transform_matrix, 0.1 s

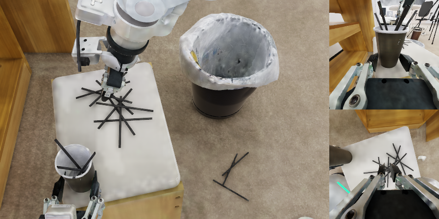R 531 -37 483, 21 24 -95, 72 -70 -2, 13. L 434 95 455, 75 -62 -23, -64 -77 0, 56. Camera 130 149 1138, 39 -33 -86, -64 -77 0
right matrix: 0.665 0.717 0.208 0.531 0.675 -0.697 0.243 -0.037 0.319 -0.021 -0.948 0.483; gripper: 0.013
left matrix: 0.175 -0.641 0.747 0.434 -0.145 -0.767 -0.625 0.095 0.974 0.001 -0.227 0.455; gripper: 0.056

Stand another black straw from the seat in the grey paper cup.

right matrix: 0.681 0.704 0.202 0.535 0.674 -0.710 0.204 -0.037 0.287 -0.003 -0.958 0.475; gripper: 0.014
left matrix: 0.176 -0.641 0.747 0.434 -0.145 -0.767 -0.625 0.095 0.974 0.001 -0.228 0.455; gripper: 0.051
